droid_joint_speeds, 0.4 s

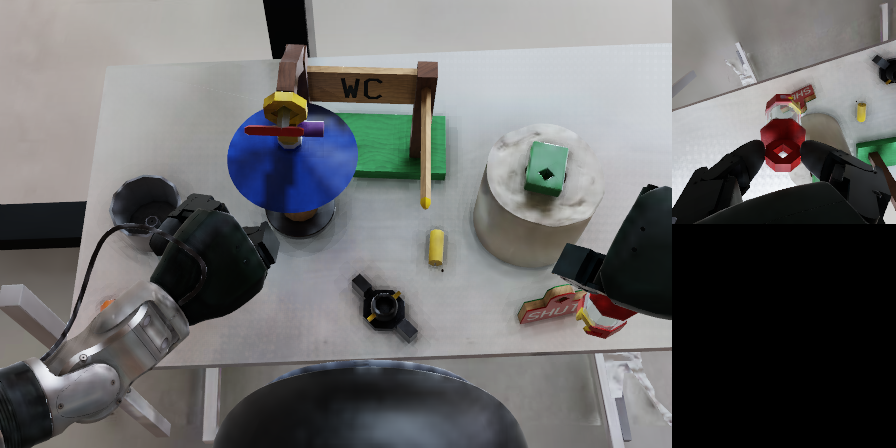R joints -53 -116 66 -26 -29 -28 -25, 227 -204 201, 25 -7 -97, 28 96 0, 28, tips -14 68 131, -15 104 129, -50 44 61. L joints -34 72 -68 -24 78 24 3, 303 148 111, 49 24 -84, 42 -91 -2, 22, tips 26 71 121, 30 100 126, 53 42 46. Camera -8 5 766, 46 3 -89, 1 -100 -3

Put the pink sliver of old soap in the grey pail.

[0.00, 0.00, 0.00, 0.00, 0.00, 0.00, 0.00, 1.00, 0.000, 0.000, 0.000, 0.000, 0.000, 0.000, 0.000, 0.000, 0.000, -0.07, 0.03, 0.09, 0.39, -0.35, -0.13, 0.20, 1.00, 0.000, 0.000, 0.000, 0.000, 0.000, 0.000, 0.000, 0.000, 0.000]
